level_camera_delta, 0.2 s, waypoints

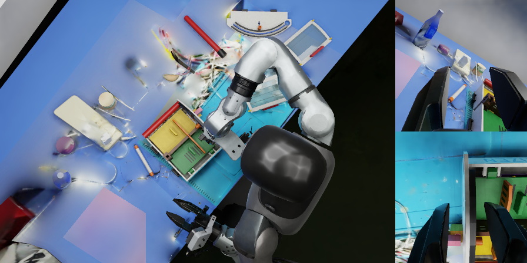R 49 1111 189, 2 100 -2, -74 0 -68, 31. L -61 1068 -4, -86 -6 51, 46 -49 74, 37. Camera 1206, 0 98 18, 100 0 0

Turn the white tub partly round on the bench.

R498504500501499502501 L500500500500500500501
